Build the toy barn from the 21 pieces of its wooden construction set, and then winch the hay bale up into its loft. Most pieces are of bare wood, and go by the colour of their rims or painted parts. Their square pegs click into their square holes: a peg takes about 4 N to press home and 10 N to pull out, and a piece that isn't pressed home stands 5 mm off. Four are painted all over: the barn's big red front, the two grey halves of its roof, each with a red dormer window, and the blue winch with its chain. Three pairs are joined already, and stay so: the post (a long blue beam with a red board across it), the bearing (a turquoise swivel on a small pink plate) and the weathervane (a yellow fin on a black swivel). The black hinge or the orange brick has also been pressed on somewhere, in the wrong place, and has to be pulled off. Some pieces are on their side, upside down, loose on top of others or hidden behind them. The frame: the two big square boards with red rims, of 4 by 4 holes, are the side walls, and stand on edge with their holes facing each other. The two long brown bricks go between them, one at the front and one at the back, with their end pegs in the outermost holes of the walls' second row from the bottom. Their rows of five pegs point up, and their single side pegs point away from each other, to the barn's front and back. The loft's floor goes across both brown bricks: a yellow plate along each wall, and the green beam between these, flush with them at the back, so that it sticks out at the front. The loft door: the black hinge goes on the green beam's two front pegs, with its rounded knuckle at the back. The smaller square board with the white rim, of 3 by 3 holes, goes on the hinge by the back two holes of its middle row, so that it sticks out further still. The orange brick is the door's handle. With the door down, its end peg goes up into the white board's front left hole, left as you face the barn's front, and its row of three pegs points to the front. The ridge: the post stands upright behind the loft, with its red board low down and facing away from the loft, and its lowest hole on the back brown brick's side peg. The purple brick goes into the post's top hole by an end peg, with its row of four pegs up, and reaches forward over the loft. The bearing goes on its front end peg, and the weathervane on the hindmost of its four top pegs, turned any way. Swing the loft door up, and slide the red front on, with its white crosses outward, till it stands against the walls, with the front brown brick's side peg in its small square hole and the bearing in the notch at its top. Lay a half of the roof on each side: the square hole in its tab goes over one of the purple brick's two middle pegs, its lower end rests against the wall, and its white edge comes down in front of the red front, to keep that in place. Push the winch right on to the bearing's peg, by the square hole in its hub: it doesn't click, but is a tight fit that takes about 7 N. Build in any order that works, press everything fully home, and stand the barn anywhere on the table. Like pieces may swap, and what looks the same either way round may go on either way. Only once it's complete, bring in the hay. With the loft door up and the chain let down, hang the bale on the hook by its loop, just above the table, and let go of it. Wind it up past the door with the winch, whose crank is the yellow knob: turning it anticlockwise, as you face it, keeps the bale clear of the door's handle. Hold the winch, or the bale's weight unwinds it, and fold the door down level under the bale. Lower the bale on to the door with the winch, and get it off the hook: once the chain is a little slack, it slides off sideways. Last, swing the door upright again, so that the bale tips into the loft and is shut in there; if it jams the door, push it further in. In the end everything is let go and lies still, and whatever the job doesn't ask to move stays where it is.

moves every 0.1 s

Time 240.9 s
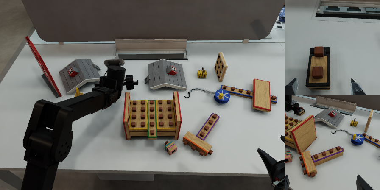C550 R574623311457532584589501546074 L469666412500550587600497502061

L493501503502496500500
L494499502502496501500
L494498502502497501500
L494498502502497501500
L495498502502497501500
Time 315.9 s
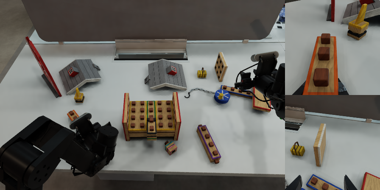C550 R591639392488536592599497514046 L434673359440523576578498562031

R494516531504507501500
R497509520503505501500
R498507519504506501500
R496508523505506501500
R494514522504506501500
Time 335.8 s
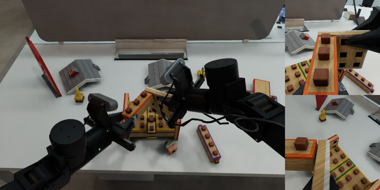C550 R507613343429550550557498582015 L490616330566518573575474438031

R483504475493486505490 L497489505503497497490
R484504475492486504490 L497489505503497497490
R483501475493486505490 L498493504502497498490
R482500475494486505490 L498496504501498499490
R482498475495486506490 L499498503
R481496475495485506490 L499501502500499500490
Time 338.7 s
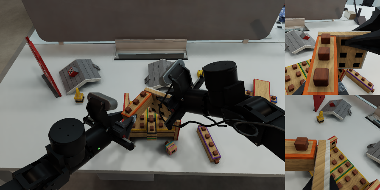C550 R507613342430549553559496581015 L490616330566519573575474439031

R502502501
R502502500
R502502500
R502502500
R502502500
R502501500
R502501500
R501502500
L498500501
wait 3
R497502494498496501490 L498497501501499498490
R493503489496492501490 L498495501502499498490
R490503485495489502490 L498493501503499498490
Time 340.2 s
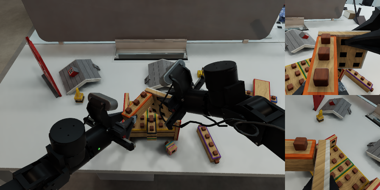C550 R508613342431550552559497581015 L490616329567519572574474438031

R489503485495489503490 L498492502503498498490
R487504483494488503490 L498492503503498497490
R486504481494487503490 L498491504504498497490
R485504478494486504490 L499489505504498497490
R483503475493484505490 L499487506505497496490
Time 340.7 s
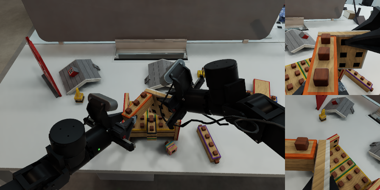C550 R507614342429551550557499582015 L490616329567519572574474438031

R481503473492483505490 L499486506505497496490
R480503472492482506490 L499486506505497496490
R480502472493483506490 L499486505505498496490
R480502471493483506490 L498486505505498496490
R480502471493483506490 L498486505505498496490
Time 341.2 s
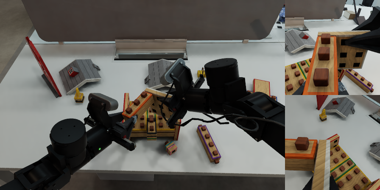C550 R508614342429551549556499583015 L491616330566518573574474439031

R480502471493483506490 L498485505505498496490
R480502471493483506490 L498485505505498496490
R480502472493483506490 L498486505505498496490
R480502472493483506490 L498486505505498496490
R480502471493483506490 L498485505505498496490
R480502471493484506490 L498486505505498496490
R480502471493484506490 L498486505505498496490
R478499471494483506490 L500489503504499497490
R477496471495482507490 L501491502504500498490
R476494471496481508490 L502494500503501498490
R475492470496481508490 L503496499502502499490
R474491470497480509490 L505498498501503500490
R473489469497480509490 L506501497501503500490
R473488469497480509490 L506501497500503500490
R473489469497480509490 L505500497501503500490
R473489469497480509490 L505500497501504500490
R473489469497480509490 L506500497501504500490
R473489469497480509490 L506500497500504500490
R473489469497480509490 L506500497500503500490
R473489469497480509490 L506500497501503500490
R473489469497480509490 L505500497501503500490
R473489469497480509490 L505500497500504500490
R473489469497480509490 L505500497500504500490
R473488469497480509490 L506501497500504500490
R471488468497479510490 L508499495501505500490
R469487466497478511490 L510496494502506499490
R469486466497478511490 L510497494502506499490
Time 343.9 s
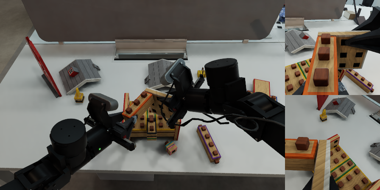C550 R507614342429550549556499583015 L491616330566518573575474439031

R470487466496478511490 L510497494502506499490
R470487466496478511490 L510497494502506499490
R470487466496478511490 L510497494501506499490
R470487466496478511490 L510497494501506499490
R470487465496478511490 L510498494501506499490
R470488465496478510490 L510498494501506499490
R470488466497478510490 L510497494501506499490
R470488466497478510490 L510497494501506499490
R470487466497478510490 L510498494501506499490
R470487466497478510490 L510498494501506499490
R477490473498483508490 L504498497500503499490
R482492479499488506490 L500498499500501499490
R485494483499491505490 L497499500499499500490
R485494484499492504490 L497499501
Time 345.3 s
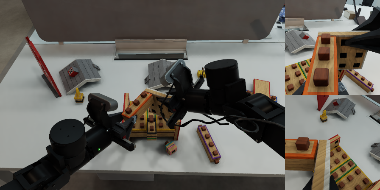C550 R507614342428550549556500583015 L490616329566519573575474438031

R489495489500494503490 L498499502
R492496492500496502490 L498499502
R494497494501498501490 L498500502
R497498497501499501490 L499500502
R499499500501500500490 L499499502
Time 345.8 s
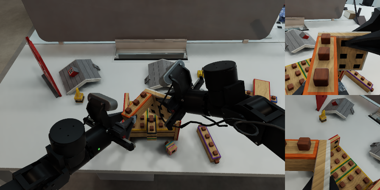C550 R507614342429550550558499582015 L490616329566519573575474439031

R501499502501501499490 L498499502
R503500504502503499490 L498499502
R503500504502503499490 L498499502
R503500504 L499499501
R503500504 L499499501
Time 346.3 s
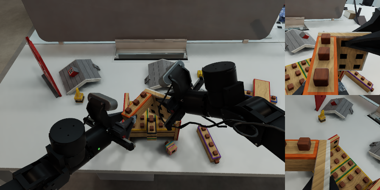C550 R507614342430550551559499581015 L490616330566519572575474439031

R503500504 L499499501
R503499504 L499499501
R503499504 L499499501
R503500504 L499499501
R503500504
R503500503
R503500503
R502500502
R502500501
L499500501500500500524
